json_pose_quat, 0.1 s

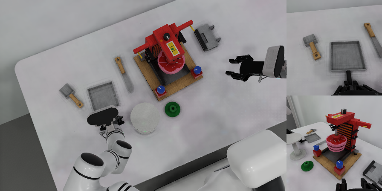R 354 -195 131, 54 54 -64, 71 -71 0, 39. L 400 257 17, 50 -6 -87, -14 -99 -1, 15. Camera 124 261 1420, 21 -10 -97, -44 -90 0
{"right": {"position": [0.354, -0.195, 0.131], "rotation": [0.161, -0.837, -0.349, -0.390], "gripper": 0.039}, "left": {"position": [0.400, 0.257, 0.017], "rotation": [0.015, 0.964, -0.067, 0.258], "gripper": 0.015}}

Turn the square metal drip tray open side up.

{"right": {"position": [0.353, -0.195, 0.131], "gripper": 0.040}, "left": {"position": [0.399, 0.257, 0.016], "rotation": [0.019, 0.964, -0.066, 0.256], "gripper": 0.027}}
